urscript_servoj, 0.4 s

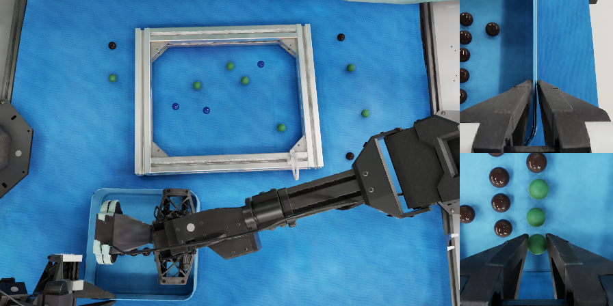R joints 16 46 -30 -3 64 17, -151 93 35, -1 18 -98, 100 0 -1, 14. L joints -65 8 44 -104 -44 54, -258 193 62, 0 -73 -68, -100 0 0, 3. Camera -159 11 791, 21 -3 -98, 2 -100 3
servoj([0.2804, 0.8088, -0.5259, -0.0471, 1.1117, 0.3011]) # right
rq_move(199) # right
servoj([-1.1276, 0.1417, 0.7730, -1.8157, -0.7646, 0.9388]) # left
rq_move(244) # left

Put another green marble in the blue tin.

servoj([0.2821, 0.8299, -0.5192, -0.0491, 1.1049, 0.3039]) # right
rq_move(255) # right
rq_move(255) # left
